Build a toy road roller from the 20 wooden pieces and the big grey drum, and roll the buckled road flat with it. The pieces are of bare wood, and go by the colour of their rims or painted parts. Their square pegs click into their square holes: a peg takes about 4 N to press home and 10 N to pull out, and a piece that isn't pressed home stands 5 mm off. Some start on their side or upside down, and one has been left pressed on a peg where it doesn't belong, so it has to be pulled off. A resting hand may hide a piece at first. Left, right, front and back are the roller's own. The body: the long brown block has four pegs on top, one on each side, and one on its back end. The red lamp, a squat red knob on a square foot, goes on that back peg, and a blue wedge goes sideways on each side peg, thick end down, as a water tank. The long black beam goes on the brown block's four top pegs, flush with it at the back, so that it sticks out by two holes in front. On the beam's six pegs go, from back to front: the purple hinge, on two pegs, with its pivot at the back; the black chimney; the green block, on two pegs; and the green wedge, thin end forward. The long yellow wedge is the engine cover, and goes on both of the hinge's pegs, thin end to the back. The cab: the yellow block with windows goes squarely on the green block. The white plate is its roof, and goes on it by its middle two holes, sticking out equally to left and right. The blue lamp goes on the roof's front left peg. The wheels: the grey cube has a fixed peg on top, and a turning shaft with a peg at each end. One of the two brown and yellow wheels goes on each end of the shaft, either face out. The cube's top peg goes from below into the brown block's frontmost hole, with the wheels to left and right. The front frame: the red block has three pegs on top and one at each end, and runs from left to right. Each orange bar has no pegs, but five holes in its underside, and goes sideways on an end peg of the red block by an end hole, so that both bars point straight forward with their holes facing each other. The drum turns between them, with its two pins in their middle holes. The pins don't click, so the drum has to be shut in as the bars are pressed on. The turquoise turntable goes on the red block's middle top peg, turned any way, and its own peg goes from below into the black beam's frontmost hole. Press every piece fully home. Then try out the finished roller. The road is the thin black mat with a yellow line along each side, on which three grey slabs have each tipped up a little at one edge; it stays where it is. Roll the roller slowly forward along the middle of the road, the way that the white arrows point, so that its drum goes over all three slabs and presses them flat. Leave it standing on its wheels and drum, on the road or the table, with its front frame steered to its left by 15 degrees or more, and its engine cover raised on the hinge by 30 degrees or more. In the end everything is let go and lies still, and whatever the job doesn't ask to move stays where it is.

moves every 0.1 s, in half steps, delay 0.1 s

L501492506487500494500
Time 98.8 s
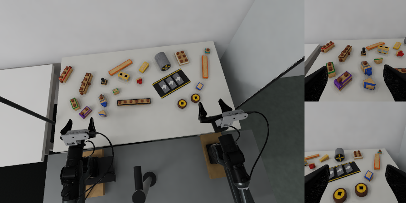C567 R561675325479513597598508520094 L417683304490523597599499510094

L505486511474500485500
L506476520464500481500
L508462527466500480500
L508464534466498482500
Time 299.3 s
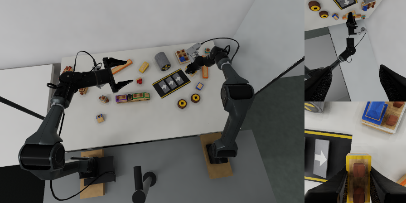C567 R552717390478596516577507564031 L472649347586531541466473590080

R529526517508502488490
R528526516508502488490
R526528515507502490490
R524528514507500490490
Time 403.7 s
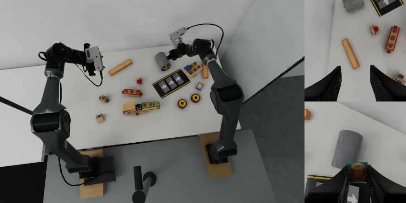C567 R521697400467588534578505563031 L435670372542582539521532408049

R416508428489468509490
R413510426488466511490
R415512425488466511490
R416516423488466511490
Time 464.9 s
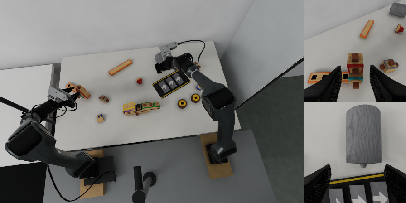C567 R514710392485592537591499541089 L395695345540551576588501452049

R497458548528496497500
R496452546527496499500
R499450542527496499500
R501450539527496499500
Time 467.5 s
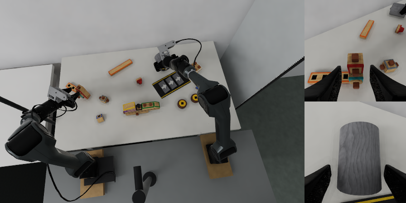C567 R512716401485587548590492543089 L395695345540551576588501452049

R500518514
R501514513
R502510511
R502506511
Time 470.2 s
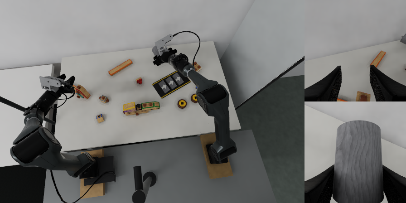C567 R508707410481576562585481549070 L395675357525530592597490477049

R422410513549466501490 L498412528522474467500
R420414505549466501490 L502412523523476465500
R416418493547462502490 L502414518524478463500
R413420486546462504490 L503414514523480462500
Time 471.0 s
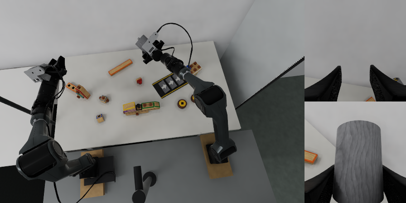C567 R487691412455544577564456563070 L394649363504500600589454496049

R430442456524468511490 L508448498517494475500
R434446451523470513490 L511452495514496476500
R431446445523466513490 L512450493514498471500
R443450453519472510490 L513458494513500477500
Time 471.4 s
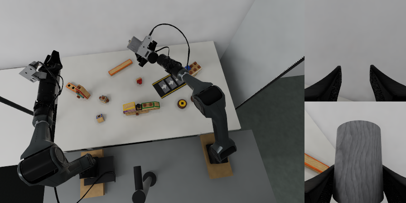C567 R477686406440533573553448567070 L394640362496490599579438497049

R440450441519468510490 L513456494514500476508
R437450432520466513490 L514452493515500474508
R448452441514472514490 L516460494513500480500
R446454433514468514490 L516460494513502477500
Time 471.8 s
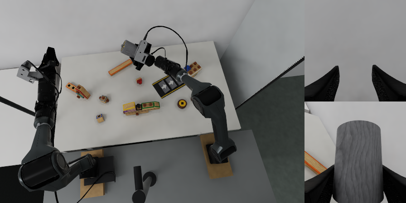C567 R470683399428526565542442570070 L394634360490484598567426495056

R444456425516464513490 L515458491514502476500
R454460436513470513490 L516464494512502479500
R455462427510468514490 L515466495510502478508
R455464420510466514490 L515468495509502475508
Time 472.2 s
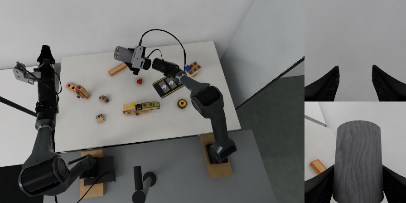C567 R462680388416519552529436571070 L394629358483480597551415491060

R463466430507472514490 L516472498506504480500
R464466424507470514490 L517476499504504479505
R466470418506466513490 L518482502502504475505
R472470429506470513490 L518484502500504481500
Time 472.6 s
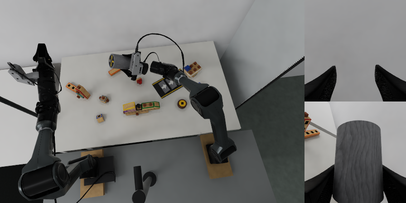C567 R457679378409515539519432571070 L393628357479482596537407490067

R475472421503468514490 L520494506496504481500
R476474417500468514490 L522502510490504482500
R481474427498472513490 L524502511490504486500
R485476454497484512490 L528516516482506488508
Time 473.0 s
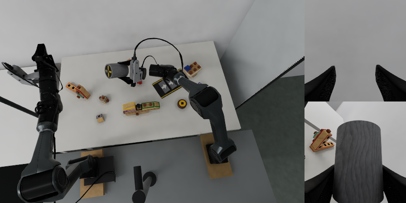C567 R454678366403511521507429570070 L394629358475490596518402494068

R489476481493494510490 L533528519476510489508
R492478497491502511490 L541540522468514491508
R493478503491504511490 L546548521463516495500
R493476503491504511490 L553552518460518495506
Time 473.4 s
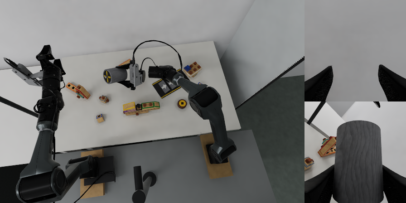C567 R453678361402510515502428569070 L398636359477508597503400509078

R493476503491504511490 L557556516459520497500
R495478504492504509490 L562556512461524498506
R498482503493502507490 L564556509461526498500
R501488503495502504490 L568552502462530499506
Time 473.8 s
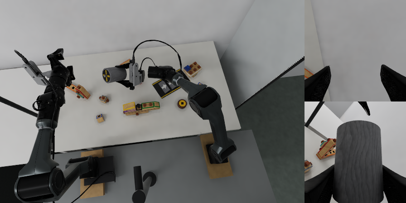C567 R452676361402508516506430571070 L408646359491534594494406533086

R500492500 L570550499465530498500
R500496500 L567544494468530501500
L560538492471528500500
L552532491476526503500
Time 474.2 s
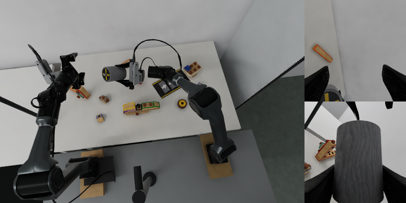C567 R452676362402507516507431572070 L419652357507549587493414550090

L546528492479524503500
L542524491481522504500
L540524490482522505500
L538524489483522503500
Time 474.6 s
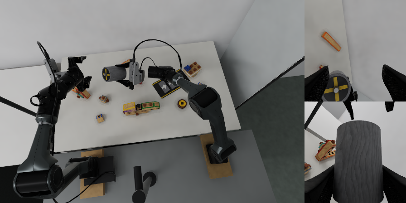C567 R452676362402507516507431572070 L426654355517556581495418557090

L539524488483522503500
L539524488483522503500
L540524486483522503500
L542524484483522503500
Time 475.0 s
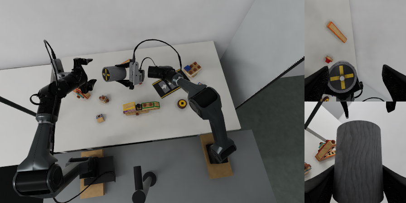C567 R452676362402507516507431572070 L433656352527561575499423564090

L542522484483524501500
L540522483483524501500
L537522484484522502500
L530522487486518503500
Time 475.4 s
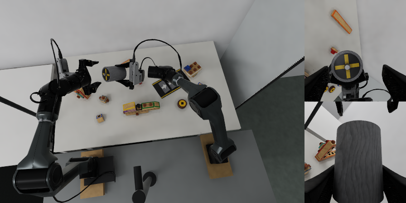C567 R452675362402507516507431572070 L438657350534564569502426568090

L526524493489514505500
L520526499491512503500
L519528503492512504500
L519530503492512504500
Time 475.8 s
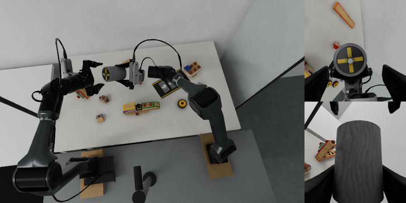C567 R452675362402507516507431572070 L442658349539566565504428570090

L519530503492512504500
L517528504492510504500
L511524502494508506500
L507520500494506506500
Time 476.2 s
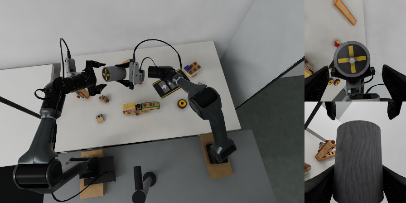C567 R452675362402507516507431572070 L444660350541566563506430571090

L504516501496506507500
L504516501496506507500
L504516501496506507500
L502516501496506507500
L500514500497504505500
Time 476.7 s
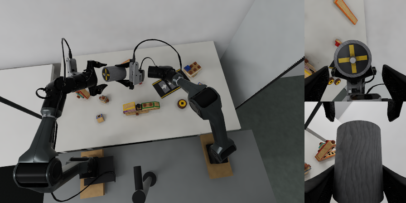C567 R452675362402507516507431572070 L444660350541567562507430571090

L501510498
L502506497
L501504498
hold
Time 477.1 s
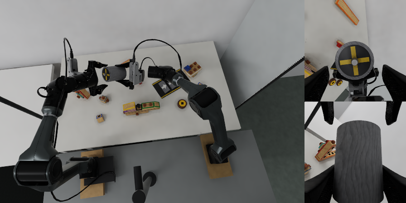C567 R452675362402507516507431572070 L444662350541568561509431572090

hold
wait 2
L507514512
L511526524501502498500
L513530528504500498500
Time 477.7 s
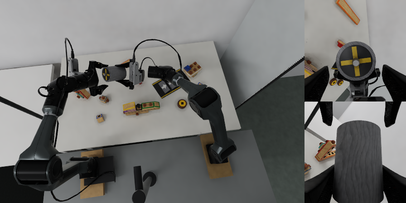C567 R452675362402507516507431572070 L445663350541569560510431572090

L513528528
L513522523
L513518520
L511514517
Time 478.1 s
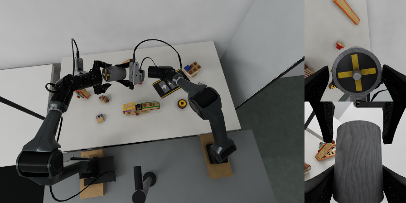C567 R452675362402507516507431572070 L447668355541568560510431571090

L507510512
L506508509
L506508509
L507510512
